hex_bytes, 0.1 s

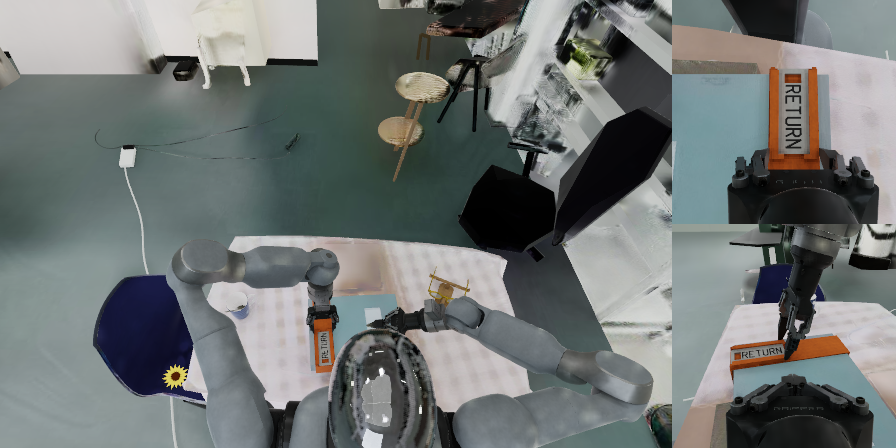R 121 1067 454, -86 49 11, 13 -1 99, 0. L -26 1137 461, 3 97 -25, -100 0 -9, 60. Camera 1258, 1 78 63, 100 -1 0

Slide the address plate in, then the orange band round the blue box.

800800800800800800FFF7FF7E6802800800800CFD
